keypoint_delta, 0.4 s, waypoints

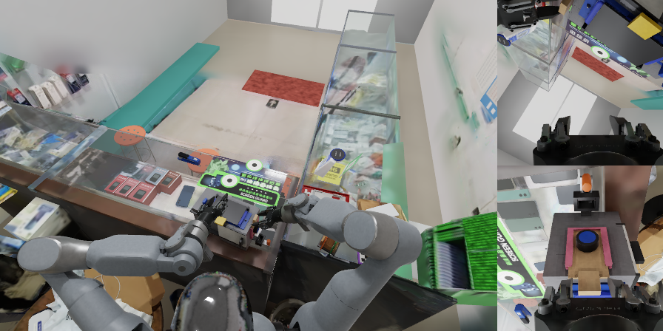R 38 976 575, -60 75 29, -44 0 -90, 49. L -100 807 574, 27 33 91, -88 47 9, 55. Camera 1154, 0 74 67, 100 -1 0

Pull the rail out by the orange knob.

R501498502501500504497500496 L501501500494501500503498499
